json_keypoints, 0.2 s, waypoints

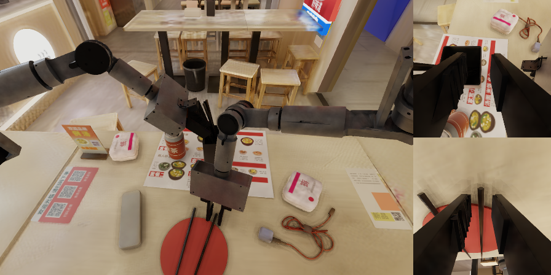R 560 -6 27, -26 9 -96, -33 -94 0, 24. L 735 27 202, 5 -69 -72, -100 -3 -4, 26. Base. Camera 338 -1 579, 69 4 -72, 3 -100 -2
{"right": {"points": [591.2, -16.5, 142.2, 567.3, 14.9, 26.8, 553.0, -26.3, 26.8]}, "left": {"points": [729.2, 110.1, 288.4, 712.0, 26.5, 201.0, 757.9, 27.9, 202.7]}, "base": [0.0, 0.0, 0.000]}

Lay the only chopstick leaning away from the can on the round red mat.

{"right": {"points": [591.4, -17.1, 152.9, 567.6, 13.8, 37.3, 553.4, -27.4, 37.4]}, "left": {"points": [729.2, 110.0, 288.4, 712.4, 26.4, 201.0, 757.6, 27.8, 202.7]}}
